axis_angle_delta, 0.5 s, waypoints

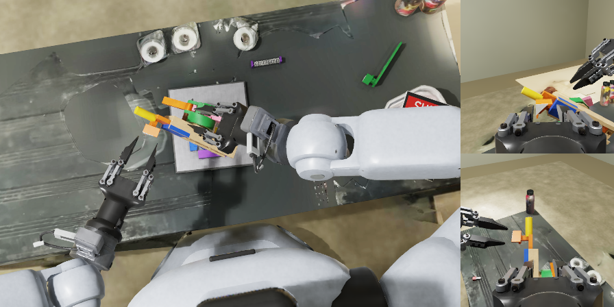R 375 22 390, 44 62 -64, 84 -54 6, 32. L 342 125 380, 82 -52 -23, -53 -84 -1, 39. Camera 118 1 1500, 16 -3 -99, -18 -98 0

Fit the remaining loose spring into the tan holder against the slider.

right position: 4.2 -3.5 1.6; rotation: -0.08 -0.96 0.25 7.4; gripper: 2.9
left position: 0.1 0.1 0.1; rotation: -0.57 -0.13 0.81 0.4; gripper: 3.8
